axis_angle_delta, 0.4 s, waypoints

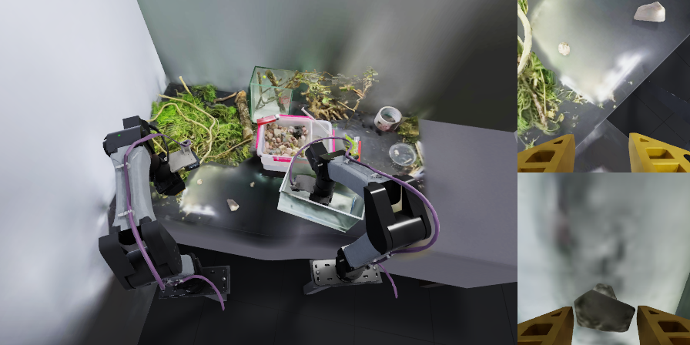R 231 -186 37, -3 -7 -100, 91 -41 0, 37. L 252 258 190, 11 -22 -97, -87 -49 1, 32. Camera -104 45 891, 47 -3 -88, -7 -100 0

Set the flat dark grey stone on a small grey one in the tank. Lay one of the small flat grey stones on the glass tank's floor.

right position: -0.1 0.0 -0.1; rotation: 0.06 1.00 0.01 0.6; gripper: 5.2
left position: 0.0 0.0 0.0; rotation: -0.60 -0.80 -0.07 0.1; gripper: 3.1
